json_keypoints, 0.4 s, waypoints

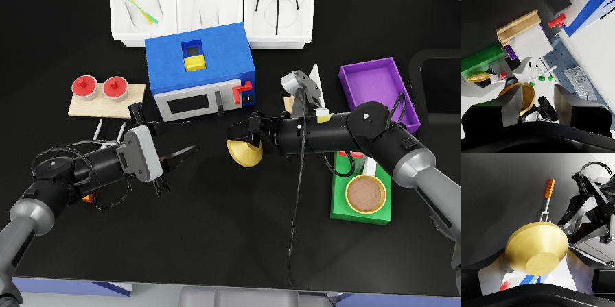R 324 25 184, 17 83 -53, -13 55 82, 75. L 325 130 187, 51 -80 -30, 78 29 56, 37. Camera 0 3 845, 41 7 -91, 5 -100 -5
{"right": {"points": [303.0, -74.4, 247.5, 329.9, -0.9, 145.0, 317.3, 51.4, 223.1]}, "left": {"points": [263.5, 226.6, 223.2, 347.3, 138.3, 203.3, 303.0, 121.7, 171.6]}}

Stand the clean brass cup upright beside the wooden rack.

{"right": {"points": [301.2, -91.4, 286.4, 315.6, 15.2, 222.7, 336.8, 28.4, 288.2]}, "left": {"points": [285.0, 182.4, 234.2, 355.2, 82.4, 218.1, 306.7, 67.9, 194.2]}}
